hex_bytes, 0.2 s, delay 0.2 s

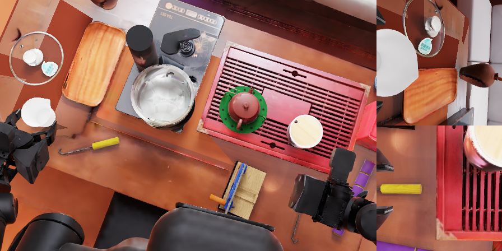R 332 1164 -4, 4 99 10, 95 -1 -31, 45. L -418 1195 218, 28 49 82, 95 0 -32, 98. Camera 1252, 0 99 16, 100 0 0

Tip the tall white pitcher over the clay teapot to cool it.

8008008008008008008ED8008008008008008000F3
